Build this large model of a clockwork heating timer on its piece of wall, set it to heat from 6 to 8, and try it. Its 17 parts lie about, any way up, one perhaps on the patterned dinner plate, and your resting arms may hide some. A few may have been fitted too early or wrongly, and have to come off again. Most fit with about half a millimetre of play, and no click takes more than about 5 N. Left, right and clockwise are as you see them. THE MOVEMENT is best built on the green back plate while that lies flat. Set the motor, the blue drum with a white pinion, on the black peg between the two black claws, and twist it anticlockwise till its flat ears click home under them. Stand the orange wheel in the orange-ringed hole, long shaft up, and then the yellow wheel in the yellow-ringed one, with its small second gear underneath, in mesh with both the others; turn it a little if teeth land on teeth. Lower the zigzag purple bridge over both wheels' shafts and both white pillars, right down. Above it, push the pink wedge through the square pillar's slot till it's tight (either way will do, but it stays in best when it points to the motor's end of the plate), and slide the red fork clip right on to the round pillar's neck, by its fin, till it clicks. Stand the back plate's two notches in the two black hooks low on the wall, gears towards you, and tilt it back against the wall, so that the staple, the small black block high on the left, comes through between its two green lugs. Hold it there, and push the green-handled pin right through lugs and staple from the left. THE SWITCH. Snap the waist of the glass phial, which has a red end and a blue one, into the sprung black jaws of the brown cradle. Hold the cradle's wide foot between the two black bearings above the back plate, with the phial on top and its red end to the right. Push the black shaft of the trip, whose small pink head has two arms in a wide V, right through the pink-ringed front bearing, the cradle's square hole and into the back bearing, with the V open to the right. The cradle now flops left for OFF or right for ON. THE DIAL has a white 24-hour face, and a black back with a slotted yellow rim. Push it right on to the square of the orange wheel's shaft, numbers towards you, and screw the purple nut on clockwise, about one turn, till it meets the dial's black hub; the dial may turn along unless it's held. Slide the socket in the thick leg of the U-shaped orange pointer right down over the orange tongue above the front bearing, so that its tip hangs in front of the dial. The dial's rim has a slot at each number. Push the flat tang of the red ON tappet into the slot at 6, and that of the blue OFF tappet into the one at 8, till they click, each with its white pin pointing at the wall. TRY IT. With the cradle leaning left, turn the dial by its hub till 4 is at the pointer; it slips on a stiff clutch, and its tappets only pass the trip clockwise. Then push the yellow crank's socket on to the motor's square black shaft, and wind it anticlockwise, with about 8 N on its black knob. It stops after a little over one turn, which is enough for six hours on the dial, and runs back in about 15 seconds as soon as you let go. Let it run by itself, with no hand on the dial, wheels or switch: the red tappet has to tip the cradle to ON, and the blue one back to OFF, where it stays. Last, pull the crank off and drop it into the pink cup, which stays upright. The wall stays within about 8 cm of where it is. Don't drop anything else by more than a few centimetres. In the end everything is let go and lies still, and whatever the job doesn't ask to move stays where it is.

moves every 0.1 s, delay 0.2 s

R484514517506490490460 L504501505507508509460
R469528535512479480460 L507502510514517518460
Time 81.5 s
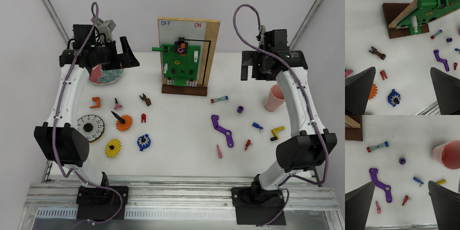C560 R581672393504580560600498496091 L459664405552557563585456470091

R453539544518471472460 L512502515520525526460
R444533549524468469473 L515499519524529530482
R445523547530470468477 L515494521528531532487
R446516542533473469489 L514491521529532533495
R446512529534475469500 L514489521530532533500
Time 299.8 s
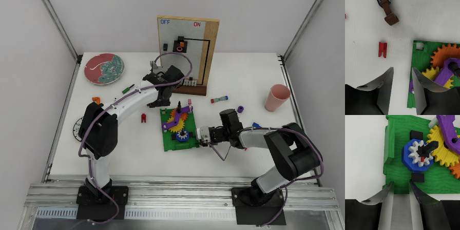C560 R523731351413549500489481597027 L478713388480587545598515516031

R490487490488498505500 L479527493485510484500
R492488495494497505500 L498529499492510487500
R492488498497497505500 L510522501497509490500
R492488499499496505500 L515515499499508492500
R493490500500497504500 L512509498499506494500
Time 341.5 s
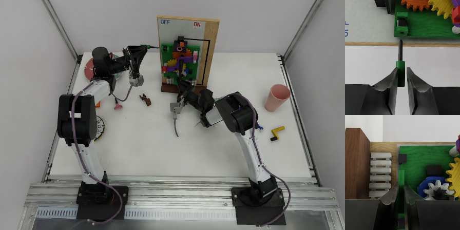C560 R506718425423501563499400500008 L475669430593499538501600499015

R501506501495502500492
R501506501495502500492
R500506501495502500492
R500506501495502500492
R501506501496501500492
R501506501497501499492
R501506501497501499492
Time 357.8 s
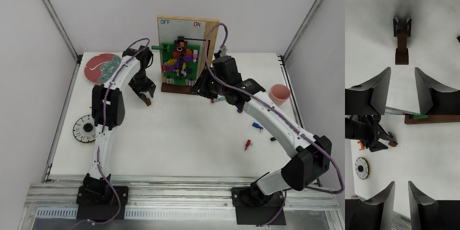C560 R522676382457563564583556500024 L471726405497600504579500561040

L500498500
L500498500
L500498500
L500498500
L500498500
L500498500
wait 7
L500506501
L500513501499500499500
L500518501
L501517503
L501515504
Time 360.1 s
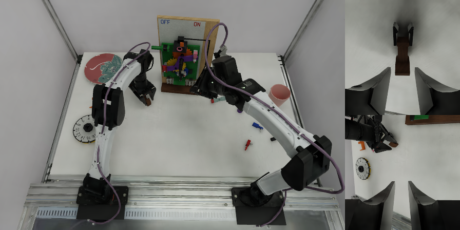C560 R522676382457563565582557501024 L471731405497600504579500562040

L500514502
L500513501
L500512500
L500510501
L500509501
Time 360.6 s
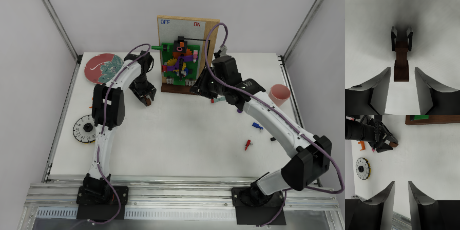C560 R522676382457563565582557501024 L471733406497600504579500562040

L500509500
L500509499
L500508499
L500505499
hold
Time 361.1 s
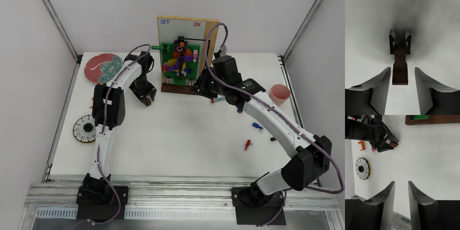C560 R522676382457563565582557501024 L471735406497600504579500562040

hold
L501498500
hold
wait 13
L500498500500499500460
L500499500500499500460
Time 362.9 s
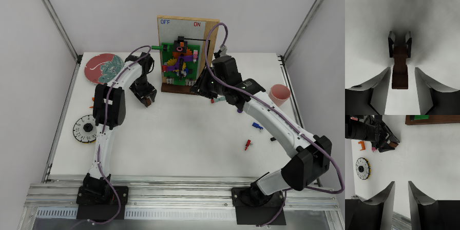C560 R522676382457563565582557501024 L471736406498600503579500561040

L500499500500499500473
L500499500500499500479
L500499500500499500479
L500499500500500500479
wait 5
R489518506500500500510 L500487501
R478536512500501500510 L501476501501501499490
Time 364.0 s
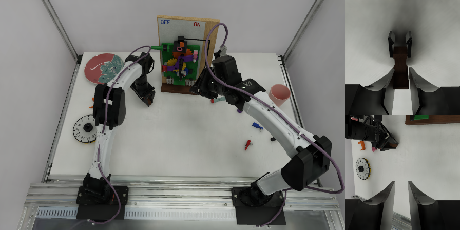C560 R522676382457563565582557501024 L471736405498600503579500561022

R479536512500500500507 L506470500504506492490
R483531510 L511471498506512486490
R492518508 L516472493511521479490
R496507506 L520467497518527473490
R497507505 L522464498526532470490
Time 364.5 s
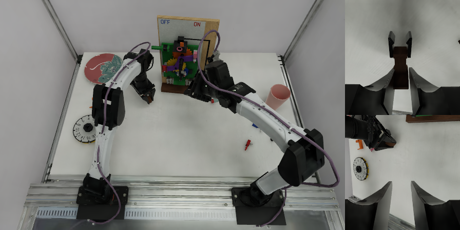C560 R517683384455563564582557502034 L473730405504600504582495557022

R498509503 L525461501533535469490
R499510502 L530461499537537469490
R499511501 L534460498539538470490
R500510500 L543459497540538471490
R500506500 L549457495540537472490
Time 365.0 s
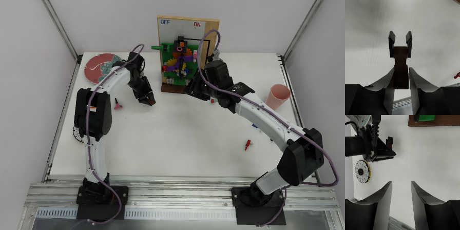C560 R516683385455561566582558502034 L478721397538591517588459523022

L560454486540537473490
L570451477540537473490
L575447464540538473490
L572444457540538473490
L550455471532528478490
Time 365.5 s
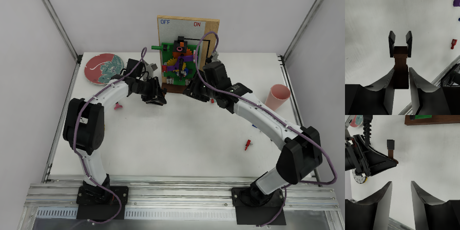C560 R516685385457562565582557501034 L497709388572565525569435467022

L529466487523518484490
L513478500515509489490
L506488501510505493490
L504491500508504495490
L503492499507504496490
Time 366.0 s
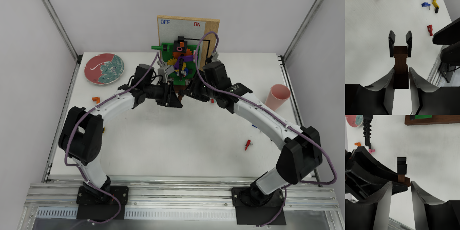C560 R516685385457562565582557501034 L509700381586548520549436441022

L503492499506503496490
L502491500505502496490
L502492500504501497490
L501495501
L500498501
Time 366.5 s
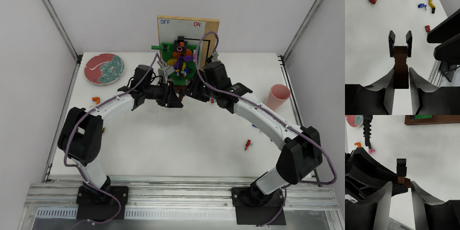C560 R516685385457562565582557501034 L509699380588543519544438436022

hold
L499503500
L499503500
L499503500
L499503500
L499503500
L499503500
L499503500
L499503500
L499503500
L499502500
L499502500
L499502500
hold
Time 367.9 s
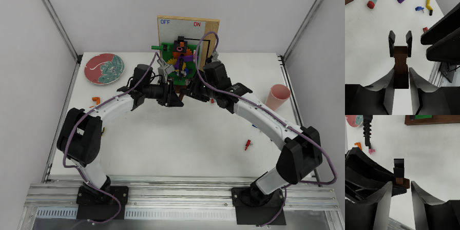C560 R516685385457562565582557501034 L510698381589542520544438435022

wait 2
R496503504
R493507508
R490510511500499501500
R489511513
R490507512
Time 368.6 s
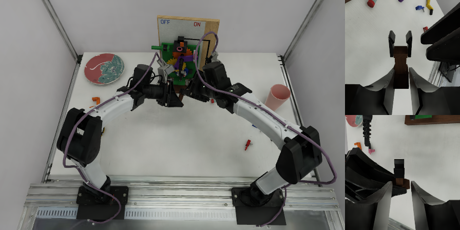C560 R516686386457563565583556501034 L509698380589542520544438435022

R491502511
R491499511502499503500
R491499511502499503500
R491502511
R492503511
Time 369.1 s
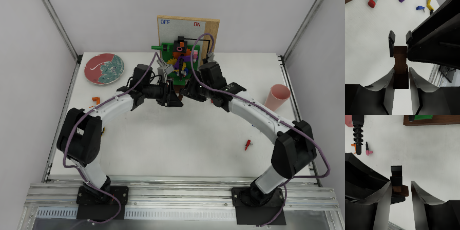C560 R514690389457563564583556500034 L509698381588542520544438435022

R493501509
R495499507
R496497505
R496497505
R496497505
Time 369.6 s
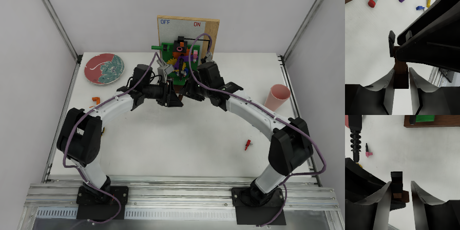C560 R513691390457563564583556501034 L509698381588542520544438435022

R496497505
R497498504
R498500503
hold
hold
hold
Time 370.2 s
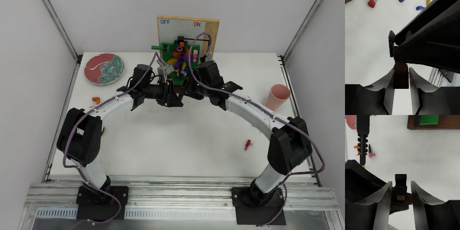C560 R512690391455562565582557502034 L509698381588542520544438435022

hold
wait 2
R501499500500500500466
R501499500500500499466
R501499500500500499479
R501499500500500499483
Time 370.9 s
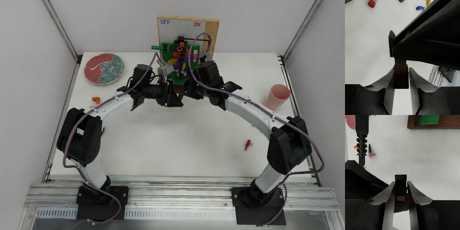C560 R511691391455562564582558502020 L509698381588542520544438435022

R501499500500500500483
R501499500500500500483
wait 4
L500500500500500500514
L501500500500500500514
L501500500500500500513
hold
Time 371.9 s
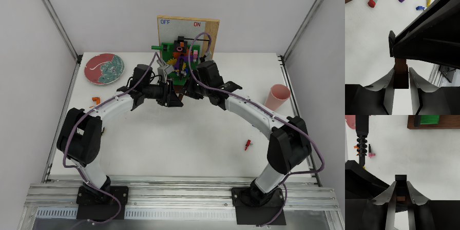C560 R511690392455562564582558502018 L509698381588542520544438435033

R501503498
R501502498
R501503498
R501503498 L491496498
R501503498 L484493497
R501503498 L480491494
R501502499 L482490493
R501503499 L483488491
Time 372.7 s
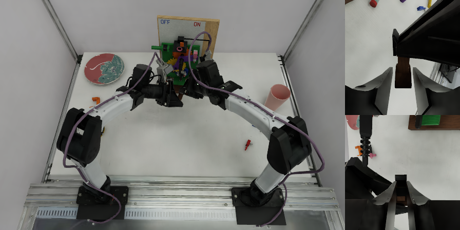C560 R511690392454562564581558502017 L507698381588543521545437436034

R501503499 L484489491
R501503498 L484490490501503500500
R501503498 L485490490
R501503499 L486491490
L487490490
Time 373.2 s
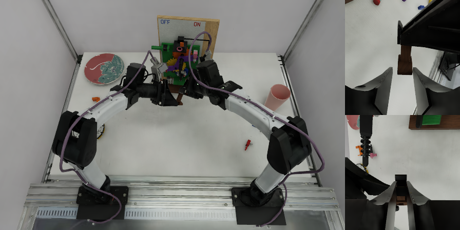C560 R511690392454562564581558502017 L503696381588543521546438437034

L487490490
L489491491
L492491490501503499500
L496492489500504499500
L498492489500504499500
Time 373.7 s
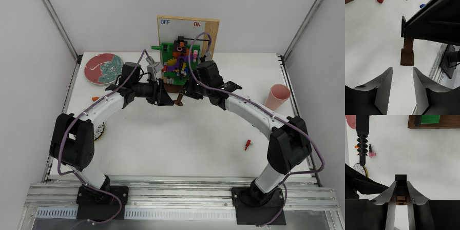C560 R511690391455562564581558501017 L499695381587544522547438437034

L498492489501504498500
L499490491501504498500
L499491492501503498500
L499494495
L499498498
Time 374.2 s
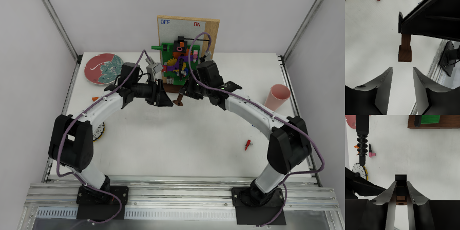C560 R511690391455562564581558502017 L499693379588543520545438436034

hold
hold
hold
hold
hold
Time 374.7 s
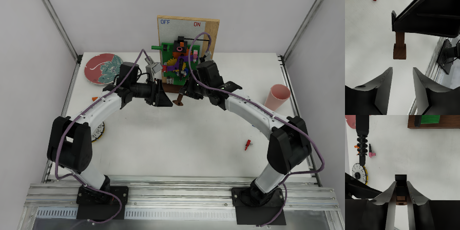C560 R511690391455562564581558502017 L498693378589542519544438435034

R509474493506500496490 L488521514503487508500
R517449487511499493490 L475541527505475516500
R526426486518500488490 L459554537508463522500
R528407489525501486490 L449553546512455525500
R524406508533502480490 L439542548516451526500
R521418524536504474490 L431532548519449525500
R518431541537508466490 L424522541521448524500
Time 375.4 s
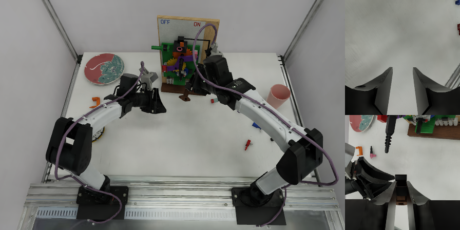C560 R518672387459556572586549511017 L488711382569559541571451450034

R517437551537513461490 L419516535522447524500
R514441553535517460490 L414507524523446523500
R515441550533521461490 L411499517524446522500
R510453550529522466490 L414493511524449520500
R504464552526522471490 L419488508524452518500
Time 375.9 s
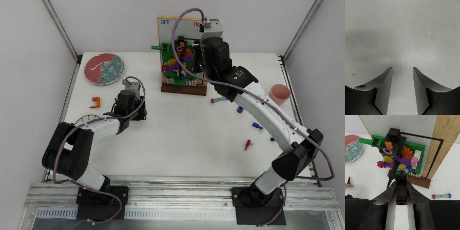C560 R522646401481531593598506518017 L462727387517566574598485491034

R493493558520521478490 L437490521520464512500
R484517562516519482490 L451494532516474507500
R487517543511514489490 L468496530512483504500
R493505523508509495490 L483493523510489502500
R502484505508506501490 L494483519510493502500
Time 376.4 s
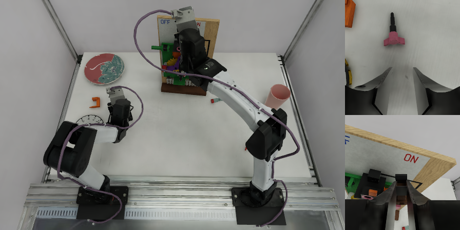C560 R520646422507510599595468496017 L439731390474553581596502529034

R502470499509503506490 L497481517510495501500
R501475499508502506490 L496484514508495502500
R501478498506502505490 L496486512507495502500
R500483498505502504490 L496489510506495502500
R500489498503501503490 L497493506504496501500
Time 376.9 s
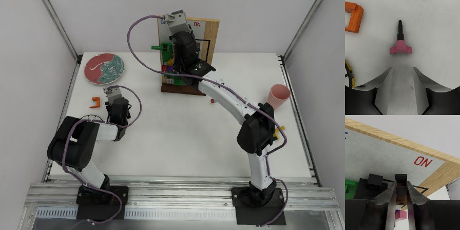C560 R519648426513506599593464490017 L437730393471549582594502533034

R498496499 L498499502
R498502499
R498502499 L502502499
R498503500 L502502499
R499502500 L502501499
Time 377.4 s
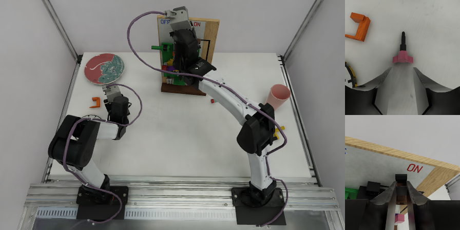C560 R519644426514503599594467487017 L435728395466545583593502537034

R499502500
R500502500
R500502500
R499502500
R499502500
R500502500
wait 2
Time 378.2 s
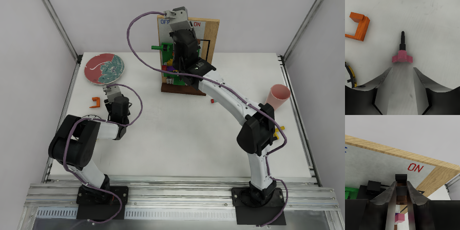C560 R519644426514503599594467488017 L436728395466545583593502537034

hold
hold
hold
hold
hold
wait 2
